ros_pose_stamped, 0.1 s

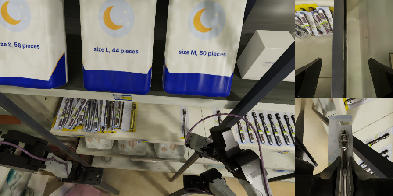R 127 -279 188, 46 22 -86, 87 -27 40, 15. L 108 590 213, 48 0 -87, 0 100 0, 87. Camera -110 -17 912, 55 3 -84, 7 -100 2
right_pose: {position: {x: 0.1270, y: -0.2791, z: 0.1877}, orientation: {x: 0.754, y: 0.601, z: 0.259, w: 0.062}}
right_gripper: {position: 0.0155}
left_pose: {position: {x: 0.1076, y: 0.5896, z: 0.2134}, orientation: {x: 0.001, y: 0.968, z: -0.001, w: 0.250}}
left_gripper: {position: 0.0869}

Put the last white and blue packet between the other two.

right_pose: {position: {x: 0.1045, y: -0.3091, z: 0.1803}, orientation: {x: 0.709, y: 0.674, z: 0.191, w: 0.082}}
right_gripper: {position: 0.0000}
left_pose: {position: {x: 0.1077, y: 0.5894, z: 0.2137}, orientation: {x: 0.001, y: 0.968, z: -0.001, w: 0.251}}
left_gripper: {position: 0.0870}
